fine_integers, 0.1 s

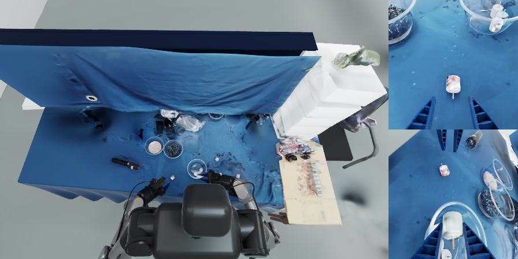R 262 -28 105, 23 84 -49, 72 19 66, 23. L 235 196 60, 57 -55 -61, -69 -72 0, 39. Camera 72 7 1363, 38 1 -92, 1 -100 0
26197,-2828,10533,-11804,-22441,-14443,2308,23450,19599,6028,23769,-9549,11601,3913

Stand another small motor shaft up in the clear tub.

26480,1149,11077,-5783,-26357,-14246,1272,23464,19573,6047,23767,-9556,11588,3968
